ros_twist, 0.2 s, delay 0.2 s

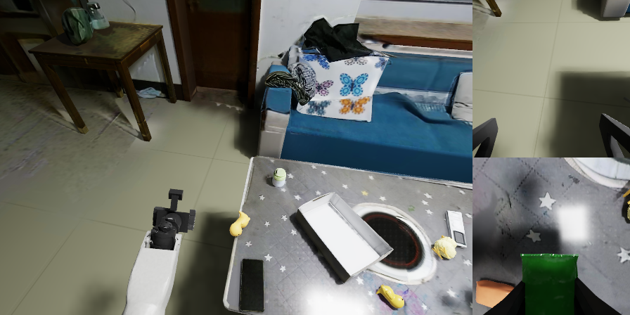R 357 -712 116, 4 21 -98, 96 -28 -2, 36. L 596 275 116, 77 7 -64, -3 -99 -15, 89. Base. Camera 158 61 856, 69 1 -72, 1 -100 0

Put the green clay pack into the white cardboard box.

right_twist: {linear: {x: 0.059, y: 0.125, z: 0.003}, angular: {x: -0.13, y: 0.00, z: 0.34}}
right_gripper: {position: 0.000}
left_twist: {linear: {x: 0.000, y: 0.000, z: 0.000}, angular: {x: 0.00, y: 0.00, z: 0.00}}
left_gripper: {position: 0.090}
cmd_vel: {linear: {x: 0.000, y: 0.000}, angular: {z: 0.00}}
